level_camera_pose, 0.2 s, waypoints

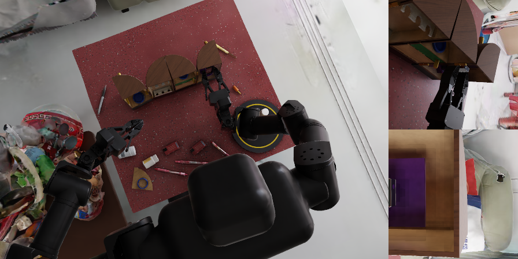R 60 1226 409, -31 1 95, 95 0 31, 30. L -197 1094 169, 64 47 61, 69 0 -72, 0. Camera 1349, 0 99 13, 100 0 0
R515807352469501595595500531030 L451773292564547561569500428000

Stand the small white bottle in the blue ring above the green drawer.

R516806350469501595595500531030 L451773292563547561569500428000
